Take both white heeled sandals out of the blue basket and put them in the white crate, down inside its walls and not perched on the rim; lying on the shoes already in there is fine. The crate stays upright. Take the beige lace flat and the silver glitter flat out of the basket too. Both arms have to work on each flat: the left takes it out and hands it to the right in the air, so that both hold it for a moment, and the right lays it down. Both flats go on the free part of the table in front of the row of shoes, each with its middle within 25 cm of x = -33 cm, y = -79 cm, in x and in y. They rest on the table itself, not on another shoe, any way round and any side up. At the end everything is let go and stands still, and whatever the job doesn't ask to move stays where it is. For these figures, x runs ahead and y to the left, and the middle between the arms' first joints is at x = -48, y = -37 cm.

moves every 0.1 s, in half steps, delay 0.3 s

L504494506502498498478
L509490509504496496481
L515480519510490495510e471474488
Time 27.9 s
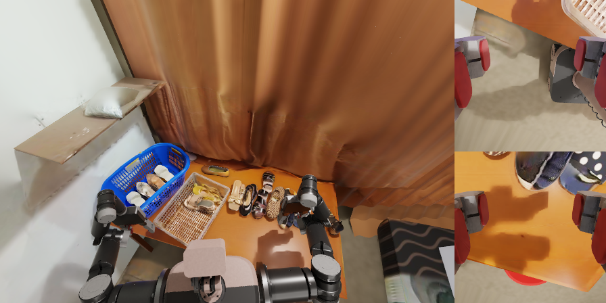C548 R582779361501600500600499506104e604725339 L367775349499600500600501507103e348721323

L516472527512488493500e461466484
L512462535517484491500
L517454543521480487500
L517450549521480485500
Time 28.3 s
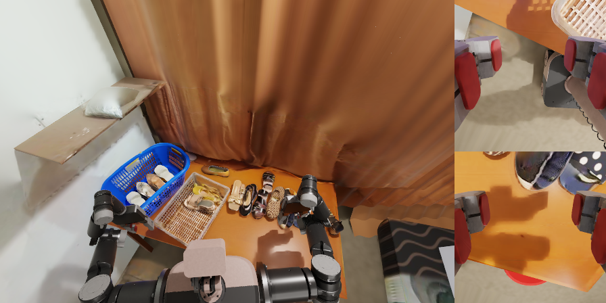C548 R582779361501600500600499506105e604725339 L370771352502600506599497512084e346719323

L513450551521482485500e479478487
L509450553523480485500e477482485
L503450552523480487500
L505450554521480487500
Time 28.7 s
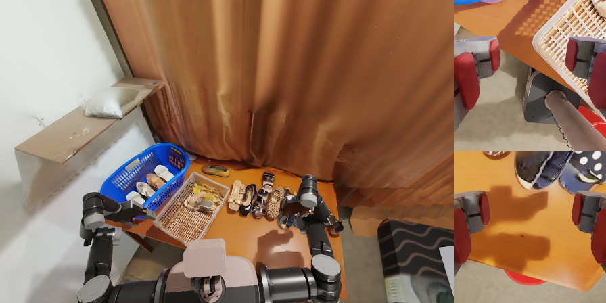C548 R582779361501600500600499506105e604725339 L373761361510597522596485524085e342714321

L501448556521480487500
L499448556521480487500
L498448558523480485500
L494450558523480485500
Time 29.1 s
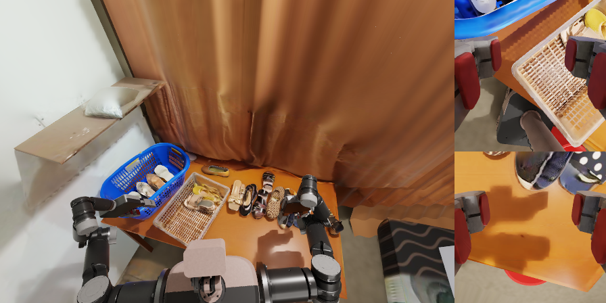C548 R582779361501600500600499506105e604725339 L374750373515591539589471535083e340711319

L492450558521480487500
L493454556519482487500
L491456552519484489500
L494468540515486491500
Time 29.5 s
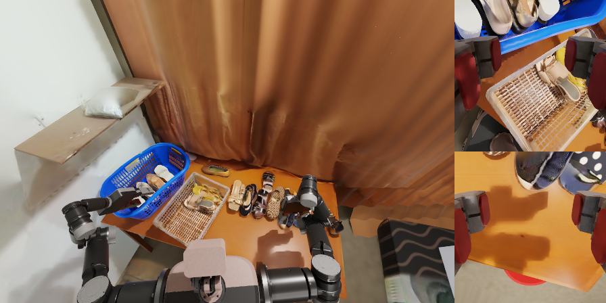C548 R582779361501600500600499506105e604725339 L373737387516579559577453542086e339711319

L496476532510490493500
L497490516504496498500
L500502504
L502504500
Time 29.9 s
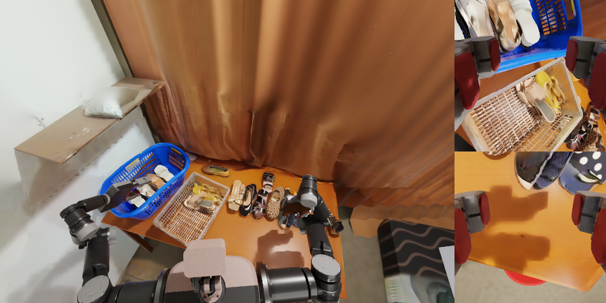C548 R582779361501600500600499506105e604725339 L372729395515571569569443544084e339712319

L500504500
L500504502
L500504500
hold
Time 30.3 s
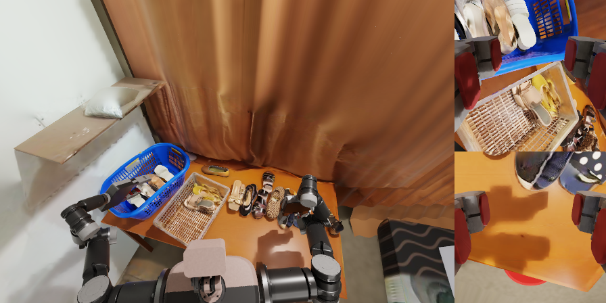C548 R582779361501600500600499506105e604725339 L372728397515570570569442544084e339713319

hold
hold
hold
hold
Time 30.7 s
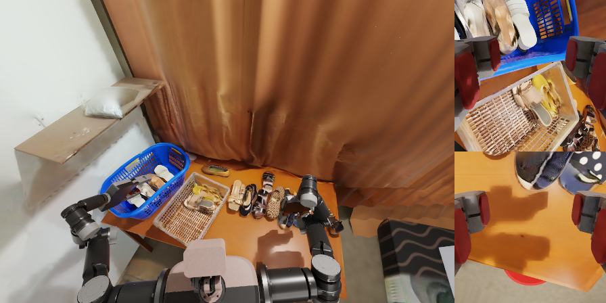C548 R582779361501600500600499506105e604725339 L371728397514570570569442544086e339713319

hold
hold
hold
hold
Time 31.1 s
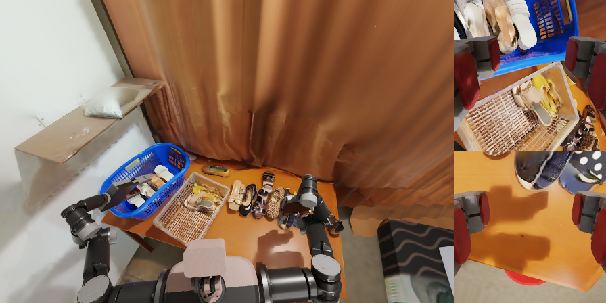C548 R582779361501600500600499506105e604725339 L371728397514570570569442544084e339713319

hold
hold
hold
hold
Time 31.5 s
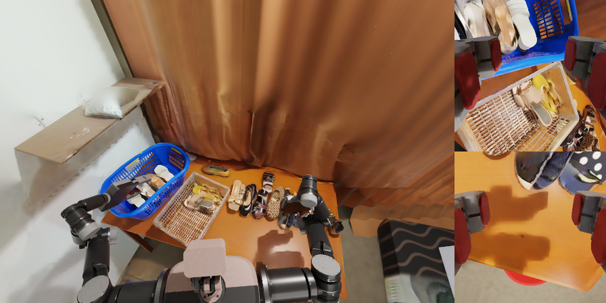C548 R582779361501600500600499506105e604725339 L371728397514570570569442544084e339713319

hold
hold
hold
hold
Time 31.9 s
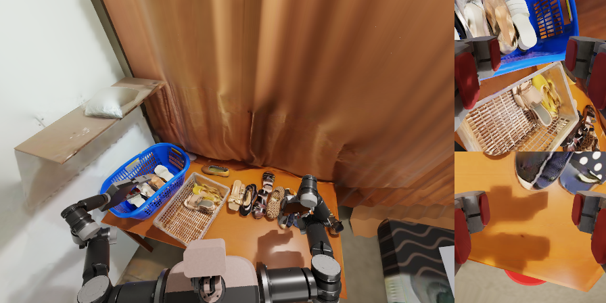C548 R582779361501600500600499506105e604725339 L371728397514570570569442544085e339713319

hold
hold
hold
hold
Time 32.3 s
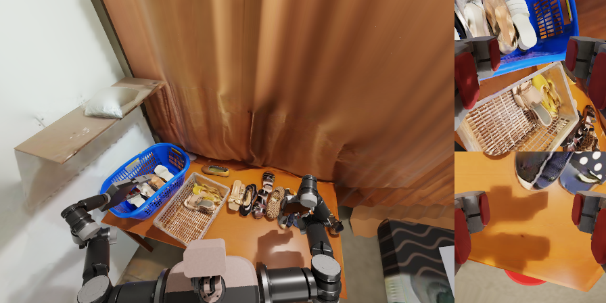C548 R582779361501600500600499506105e604725339 L371728397514570570569442544084e339713319

hold
hold
hold
L500502502e500502500
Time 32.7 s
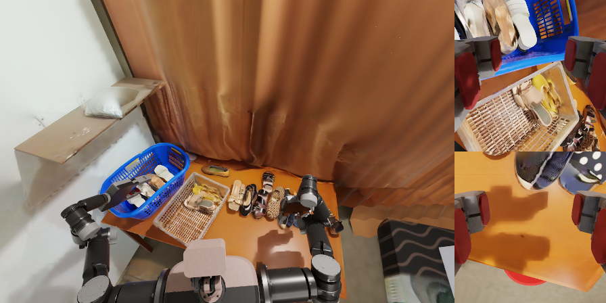C548 R582779361501600500600499506105e604725339 L371728397514570570569442544084e339713319

L498508508496498498500e504500502
L493518516492498498500e508498506
L489528521488496499500e509496509
L484538525484494499500e511492511
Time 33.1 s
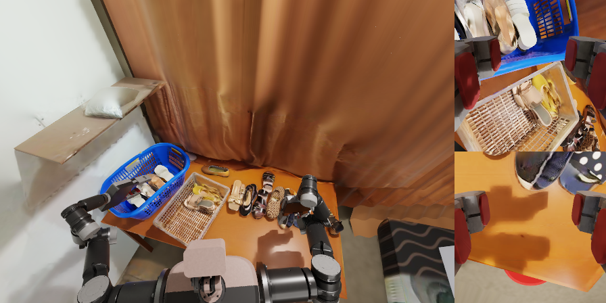C548 R582779361501600500600499506105e604725339 L371729397515571569568442545085e340713319

L480546527482494499500e515492513
L476556527480494501500e517492513
L471564522478494503500e519490515
L465570516476492504500e521488515
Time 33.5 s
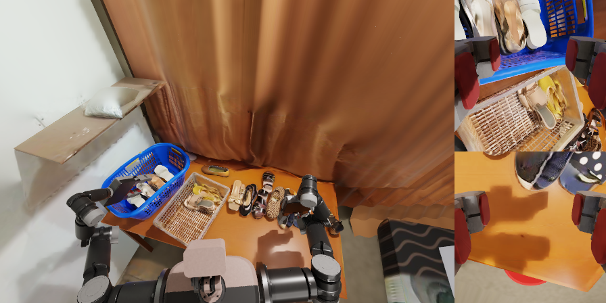C548 R582779361501600500600499506105e604725339 L368736402513577562566446553084e342712321

L461576512474492506500e521486515
L458578503473494508500e521486515
L454576493475494510500e521490513
L453574487475494510500e521492511
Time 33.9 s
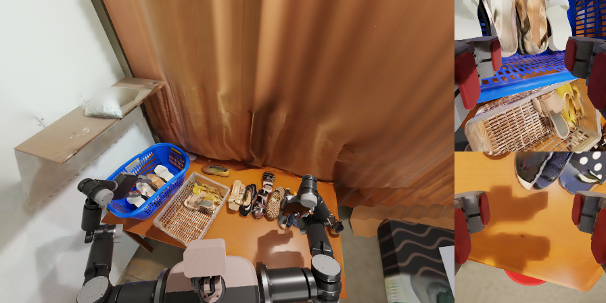C548 R582779361501600500600499506105e604725339 L362750406509587549564458564084e346710324

L451568481477494511500e519490511
L453560477479494511500e517492509
L459550475481496511500e515492509
L465538476485498509500e512492507
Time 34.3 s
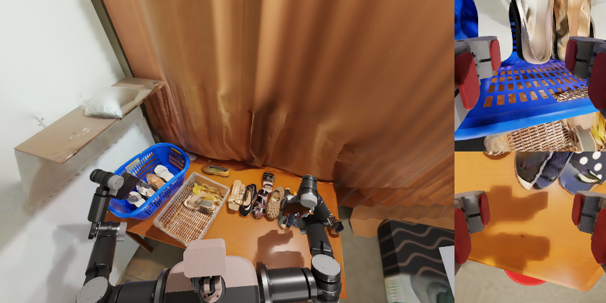C548 R582779361501600500600499506105e604725339 L351767404499595530564478574086e351707327

L473528480490500507500e508496504
L485516489494500504500e506496502
L494506496e504496502
hold
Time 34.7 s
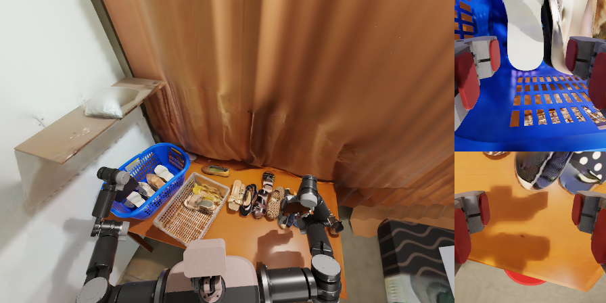C548 R582779361501600500600499506105e604725339 L344775399493598520563489577084e353706328

hold
hold
hold
hold
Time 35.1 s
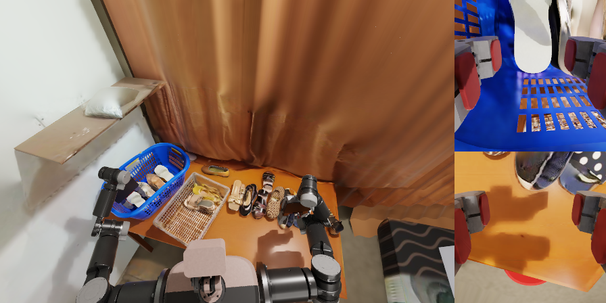C548 R582779361501600500600499506105e604725339 L343777398492598518563491577084e353706328

hold
hold
hold
hold
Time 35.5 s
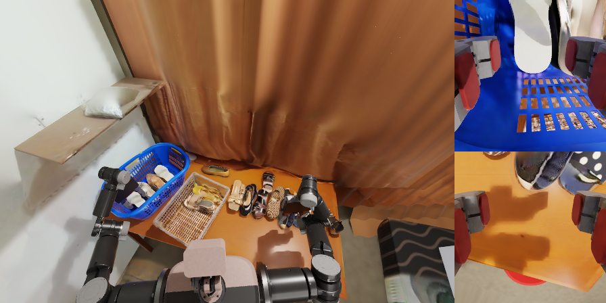C548 R582779361501600500600499506105e604725339 L343777398492598518563491577086e353706328

hold
hold
hold
hold
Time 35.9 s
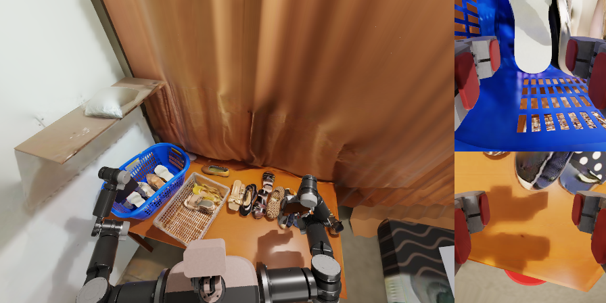C548 R582779361501600500600499506105e604725339 L343777398492598518563491577084e353706328

hold
hold
hold
hold
